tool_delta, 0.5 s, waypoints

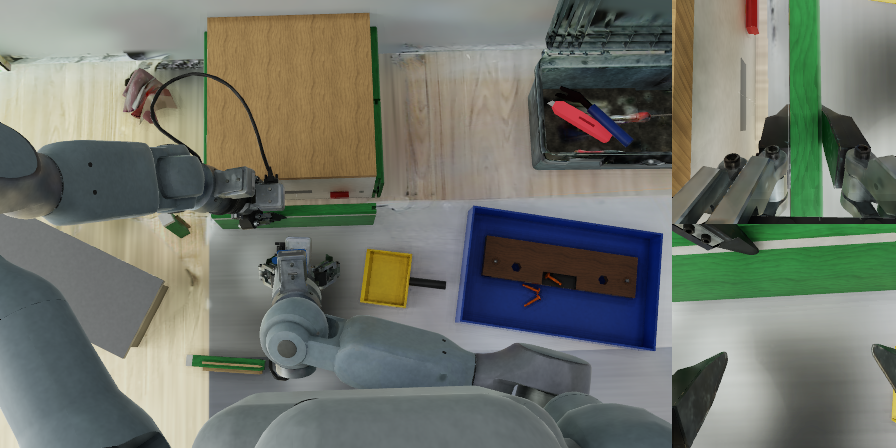R -64 1203 159, -2 88 47, 100 0 3, 92. L -98 1203 242, 48 88 1, 3 0 -100, 18. Camera 1330, 0 98 18, 100 0 0

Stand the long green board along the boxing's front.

R500500500500500501501 L494498510500500500482
